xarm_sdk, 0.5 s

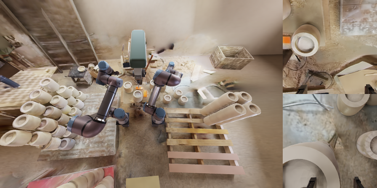R 613 -424 390, 0 0 -100, -100 0 0, 60. L 382 298 750, 48 2 -88, -1 100 2, 88. Camera -340 -8 1534, 51 -1 -86, -1 -100 0
right.set_servo_cartesian([613.0, -424.3, 390.0, 179.8, 0.1, -89.9])
right.set_gripper_position(586)
left.set_servo_cartesian([382.2, 298.0, 750.0, 178.6, 28.9, 179.8])
left.set_gripper_position(850)

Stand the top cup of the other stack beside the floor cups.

right.set_servo_cartesian([613.9, -424.6, 386.3, 179.7, 0.2, -90.1])
right.set_gripper_position(580)
